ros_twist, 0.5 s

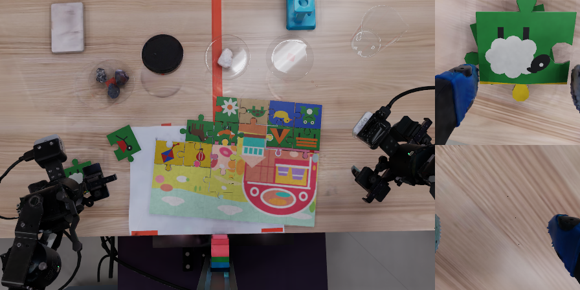R 226 -266 77, 21 23 -95, 76 -64 1, 66. L 187 259 39, 22 8 -97, 30 -96 -1, 55. Camera 160 3 848, 11 0 -99, -2 -100 0

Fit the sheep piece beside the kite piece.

right_twist: {linear: {x: 0.000, y: 0.000, z: 0.000}, angular: {x: 0.00, y: 0.00, z: 0.00}}
right_gripper: {position: 0.066}
left_twist: {linear: {x: 0.093, y: -0.227, z: -0.002}, angular: {x: -0.01, y: -0.01, z: -0.59}}
left_gripper: {position: 0.051}
